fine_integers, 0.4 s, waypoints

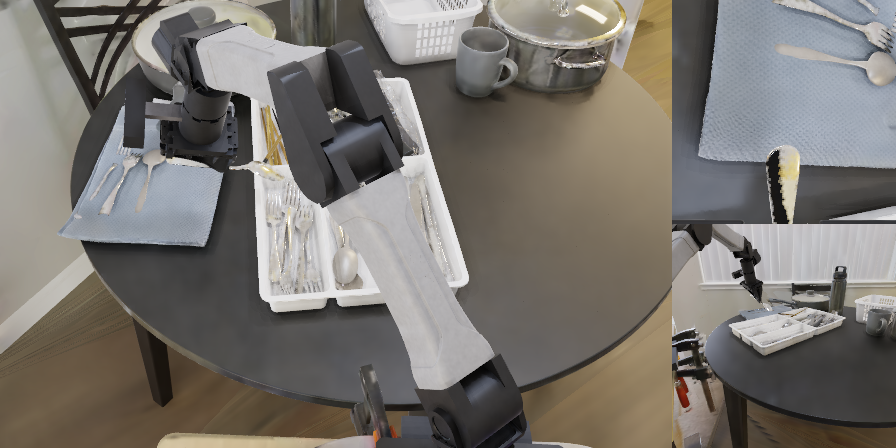R 445 323 122, 25 29 -92, 94 14 30, 6. Camera -354 125 819, 70 3 -71, 5 -100 0
44486,32294,12193,19650,23596,6116,606

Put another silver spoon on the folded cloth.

49342,39417,9634,11082,26744,8991,0
